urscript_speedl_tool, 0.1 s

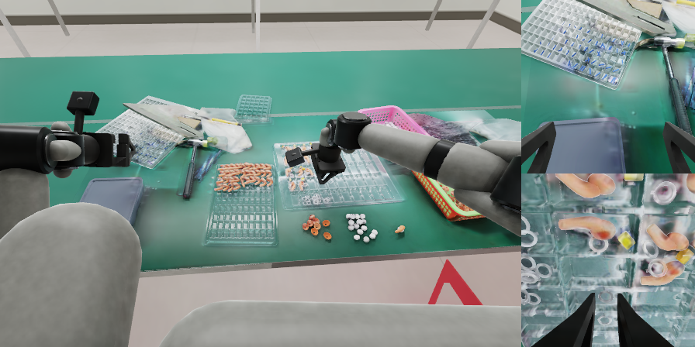R 180 542 487, 0 100 -1, -9 1 100, 18. L -333 394 438, 1 66 75, 100 1 -2, 89. Base. Camera 556, 1 73 68, 100 -1 0

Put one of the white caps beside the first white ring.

speedl(in_tool([0.044, -0.005, -0.035, 0.02, 0.05, -0.09]), a=5) # right
rq_move(200) # right
speedl(in_tool([0.000, 0.000, 0.000, 0.00, 0.00, 0.00]), a=5) # left
rq_move(3) # left
set_base([0.000, 0.000, 0.00])
